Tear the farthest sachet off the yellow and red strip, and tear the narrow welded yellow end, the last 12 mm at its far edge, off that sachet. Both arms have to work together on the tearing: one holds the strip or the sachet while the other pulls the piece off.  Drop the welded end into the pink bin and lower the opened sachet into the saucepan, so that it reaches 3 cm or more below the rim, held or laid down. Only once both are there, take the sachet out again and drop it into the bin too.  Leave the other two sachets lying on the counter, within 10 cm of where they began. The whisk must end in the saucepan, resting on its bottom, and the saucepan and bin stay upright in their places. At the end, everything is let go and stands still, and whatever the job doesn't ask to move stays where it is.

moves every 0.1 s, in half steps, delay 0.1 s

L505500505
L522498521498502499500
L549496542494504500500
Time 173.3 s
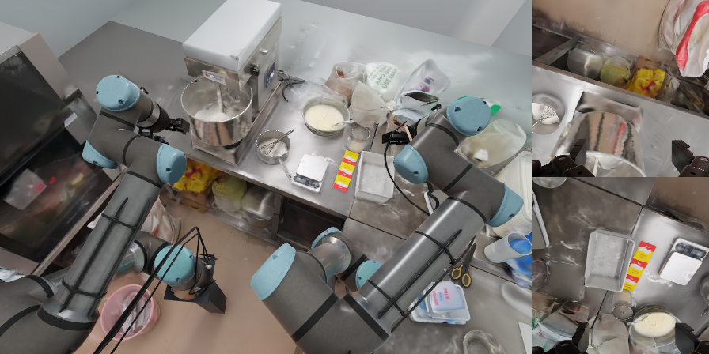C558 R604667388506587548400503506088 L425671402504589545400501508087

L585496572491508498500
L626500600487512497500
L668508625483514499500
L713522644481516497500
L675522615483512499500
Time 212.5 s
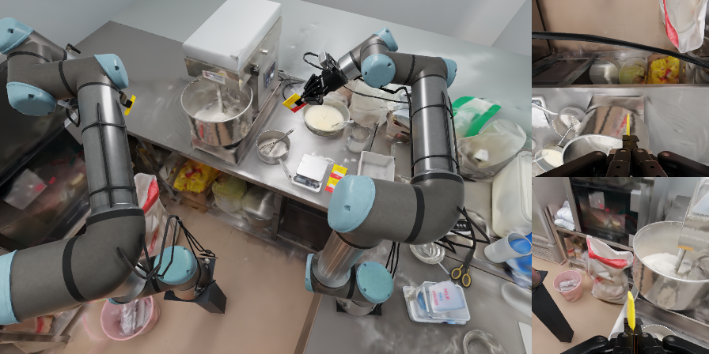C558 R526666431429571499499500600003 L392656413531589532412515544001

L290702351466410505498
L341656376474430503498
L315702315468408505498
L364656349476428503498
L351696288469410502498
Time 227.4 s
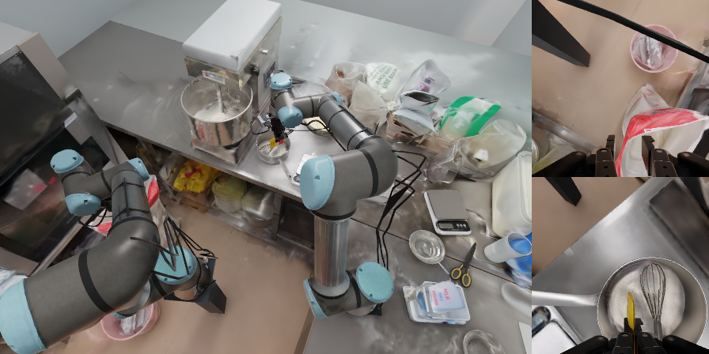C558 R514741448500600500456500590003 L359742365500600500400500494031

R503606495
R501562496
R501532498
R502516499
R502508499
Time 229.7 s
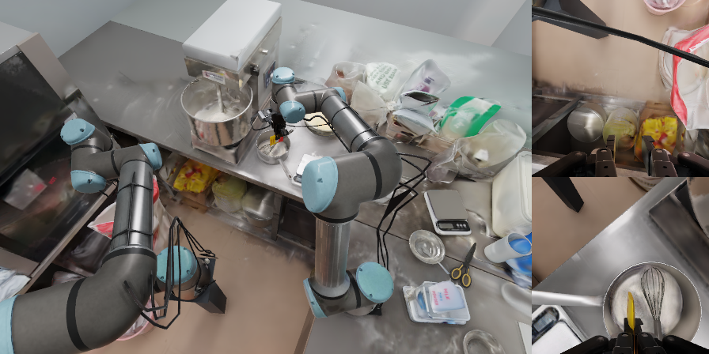C558 R513731447497600498456500590003 L391717389519597518407512535031

R475394461491508527497 L630404570522542483500
R471386454490508532497 L644396568524546483500
R475410463491506525497 L614418551519536486500
R475406461491506527497 L617416548519536486500
R474404459491506527497 L624412544519536486500
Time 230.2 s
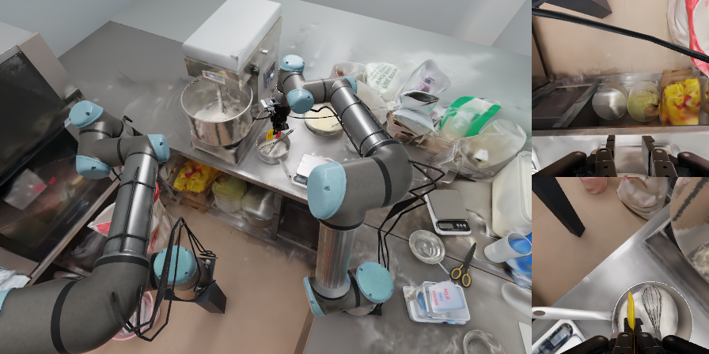C558 R510717441484598494459499591003 L409703398531592523417514554031

R471394456490508532497 L638404547520540484500
R468386451489508534497 L652396545522542483500
R475410461491508527497 L621418533517532487500
R474406459491508527497 L625416531517534487500
R474404459489508528497 L630414526517534487500
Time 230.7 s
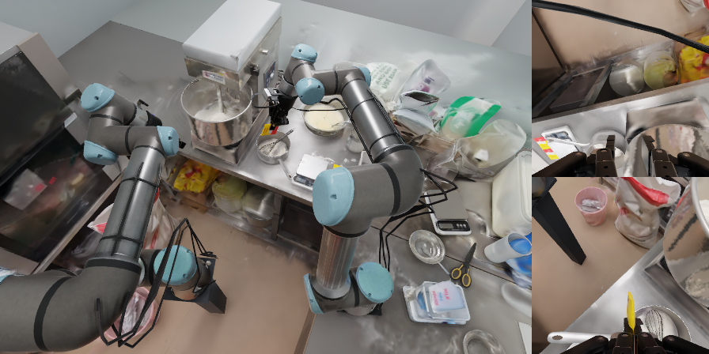C558 R506703435469594489463498593003 L428690405542587525430513570031

R471394454488508530497 L644404526519536486500
R468384451486508533497 L659398526521540486500
R475408461491506525497 L624420519516530489500
R475406461491506527497 L628418520517532487500
R474404459491506527497 L632416519517532487500
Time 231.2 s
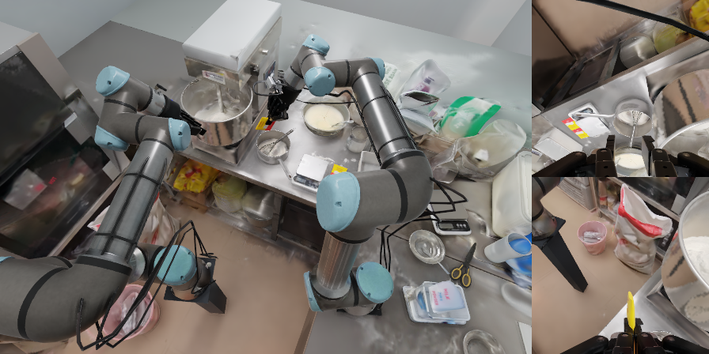C558 R501688428454588485467499594003 L449676409552582525445510583031

R471394454490508532497 L647406521519536486500
R469386450489508534497 L658400522520540484500
R475410461491508527497 L623422517515530487500
R475408461491508527497 L626420519515532487500
R478418465492506523497 L613430516514528490500
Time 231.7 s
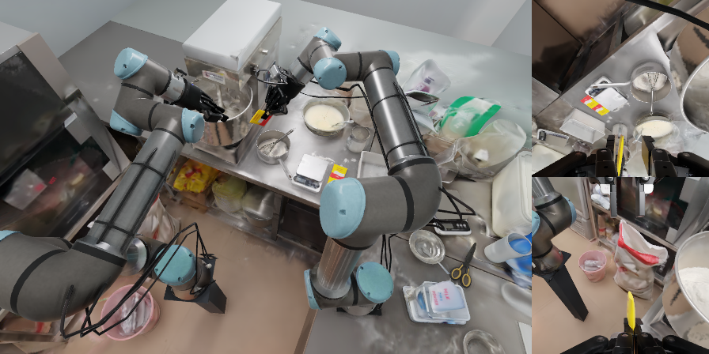C558 R497674422441579482471499596003 L469663412562575522461505592031

R478422467492506523497 L608432515514526490500
R485440475494504516497 L580450511510520493500
R489458484497502511497 L554468508507514496500
R495474491498502507497 L530482504503508497500
R496486495 L516492504
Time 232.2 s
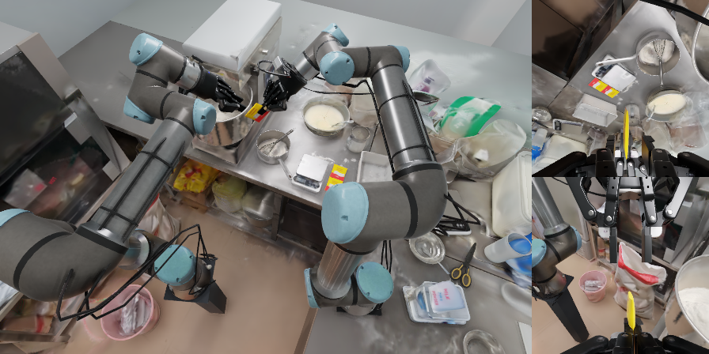C558 R495664418433571481473500596003 L483654414567571519472501596031

R499492496 L509498502
R499494498 L504500501
R499496498
hold
hold
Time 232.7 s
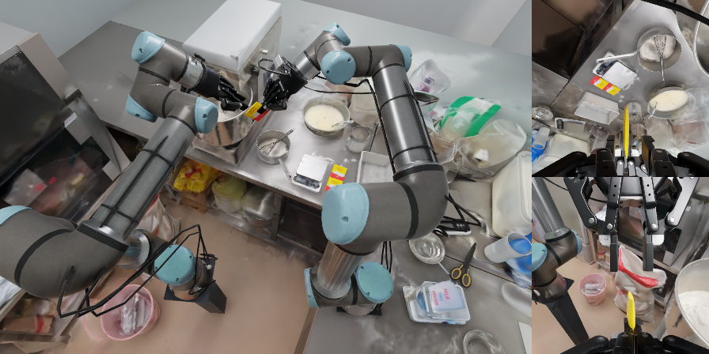C558 R494663417432570481474500596003 L484653414568571518474500596031

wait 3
L505508503
L511514503
L518520505
L522526506
L524528506
L526528505
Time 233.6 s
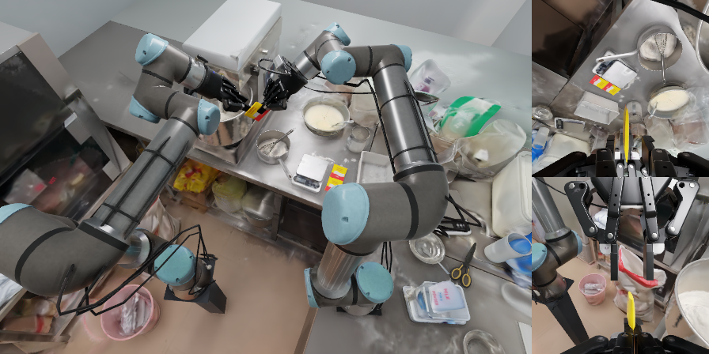C558 R494663417432570481474500596003 L486655415568571518474500596031

L526528505
L527530507
L525528508
L522528506
L516520506
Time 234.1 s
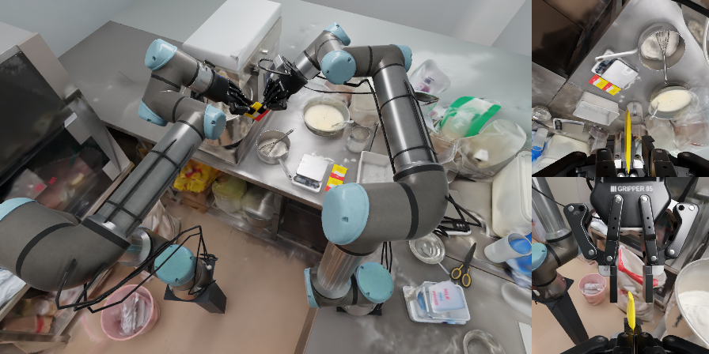C558 R494663417432571481474500596003 L490659416568571518474500596031

L511514503
L507510502500500500468
L504508501500500500468
L502506501500500500468
L502504499
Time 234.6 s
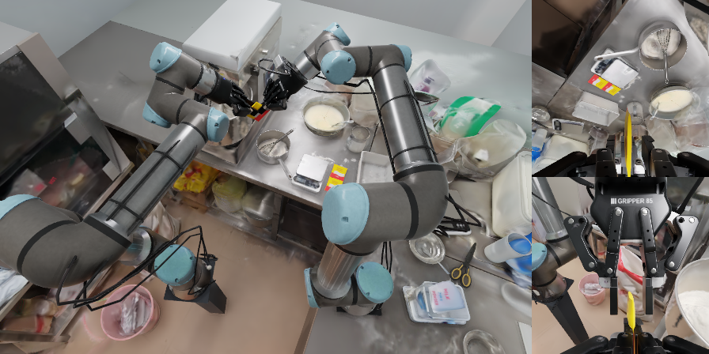C558 R494663417432571481474500596003 L492660416568571518474500596023

L500504500501500502484
L500502500501500502493
R500498500500500500540 L500502500501500502494
R502498499500500500540 L500502500500500500495
R507490502500500500540 L491492496
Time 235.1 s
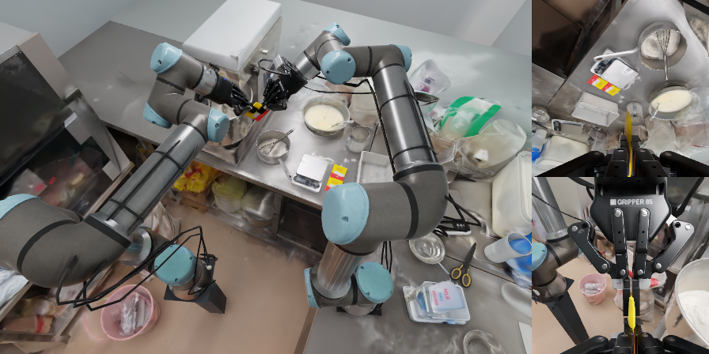C558 R495663417432571481474500596003 L492661416568571519474500596004

R513482503500500500540 L479480493
R527464507500500500540 L455456488
R539450512500500500540 L433430483
R550434515500500500540 L405412481499496502496
R559422517500500500540 L384402480499494504496
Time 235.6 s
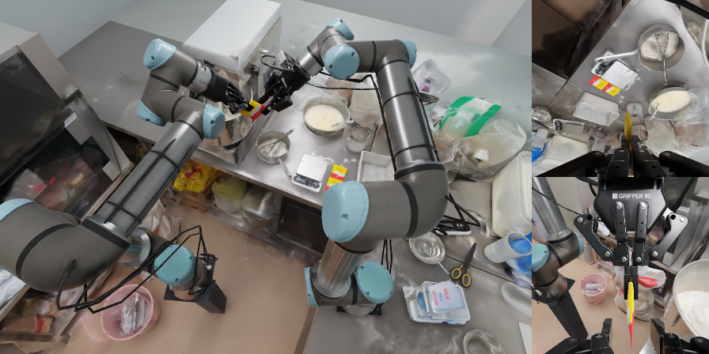C558 R497659418432571481473500596045 L488657415568571518474500596003

R565414517500500500540 L368400483498492507497
R567410518500500500531 L359400486498490509497
R569408518500500500515 L351400488497490511497
R571406517500500500505 L349400488497490511497
R569410518 L354406489497490511497
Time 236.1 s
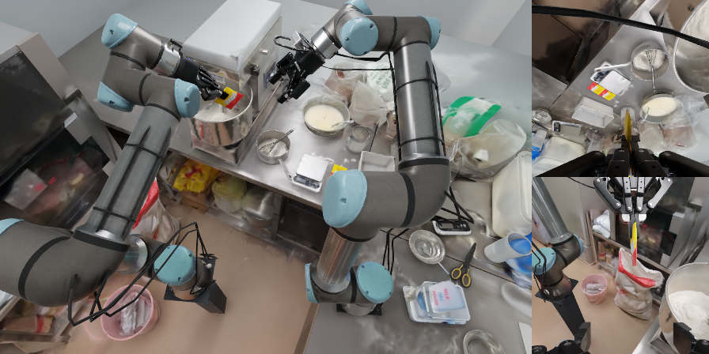C558 R506646421432570481473500596085 L468643413565574520470500595003

R565414517 L360412489496490509497
R549436511 L396436492498492507497
R533458507 L429456493497494505497
R519478503 L461476494
R511490501 L481486497
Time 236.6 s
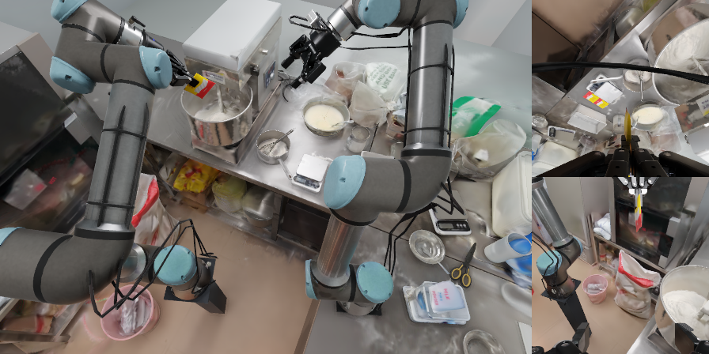C558 R514635423432570481473500596087 L450631412560577522466500594003

R507496502 L491494498
L496496499
hold
hold
hold
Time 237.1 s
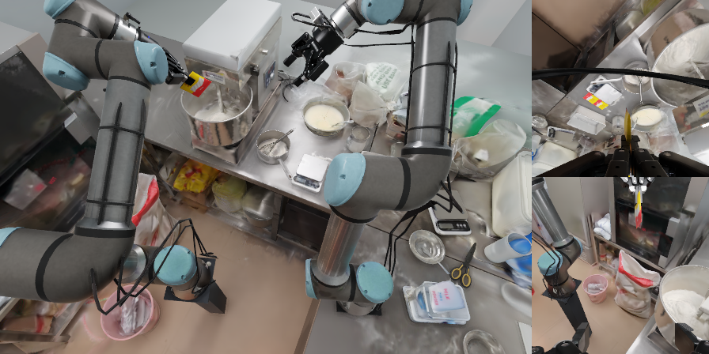C558 R516634423432570481473500596087 L449630412560577522465500594003

hold
hold
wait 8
L488508503500496500497
L460528511495486504497
L412564520487468506497
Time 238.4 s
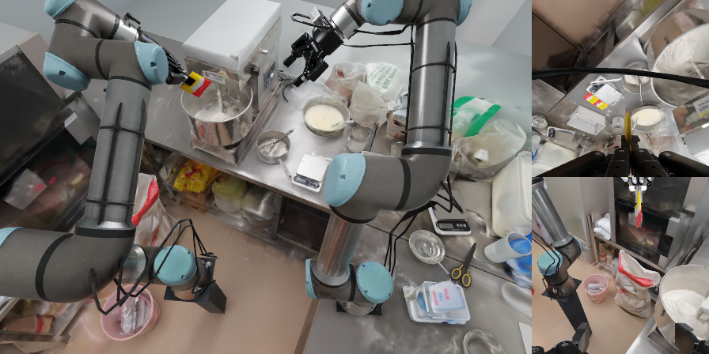C558 R515634423432570481473500596087 L448630412559577522465501593003

L354606526480446510497
L294650520470424512497
L323628514476434509497
L281656495470420511497
L333618489477440506497
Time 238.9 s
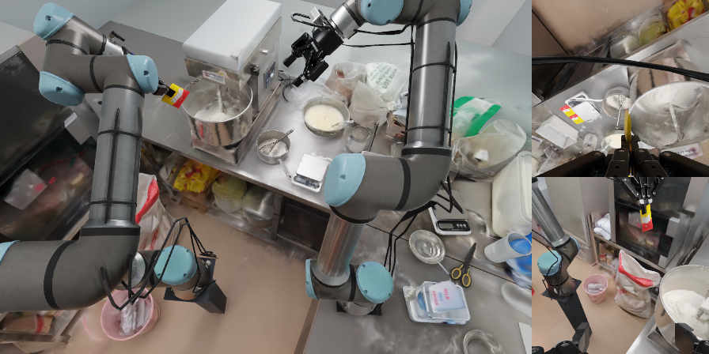C558 R515634423432570481473500596087 L428646415549582528441507580003

L286654462469420509497
L335620465477438506497
L283662428469416507497
L331626437477434506497
L284668390469412507497
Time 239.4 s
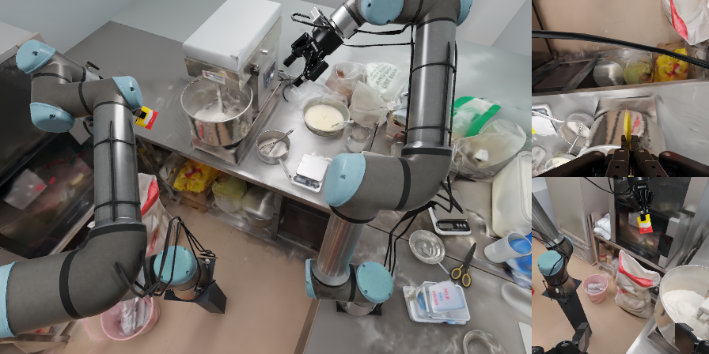C558 R515634423432570481473500596087 L399667411534588532416514552003

L335630407474430505497
L297670353468408505497
L348630379474430503497
L321668320468408503497
L368628354476430503497
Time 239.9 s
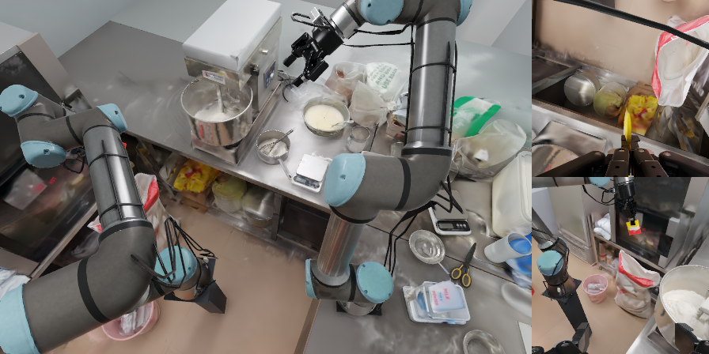C558 R515634423432570481473500596087 L371689395519594529402516511003

L354660296469410502497
L395622338478430502497
L390650284471414502497
L423614330478434502497
L427636284473420501497
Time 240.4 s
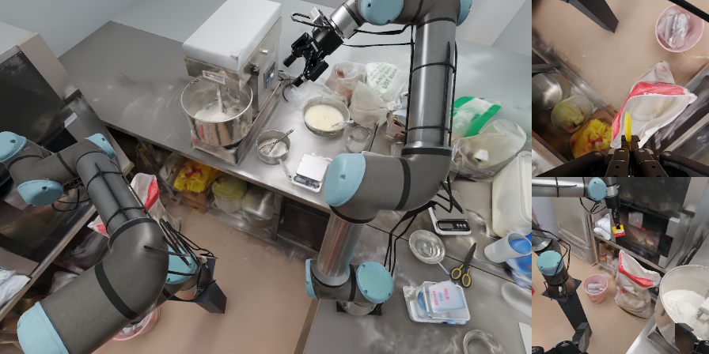C558 R515634423432570481473500596087 L351711368507598521406514468003

L444648254469410500497
L460618297475426501497
L477622284475424499497
L496612293477428498497
L507602309479434500497
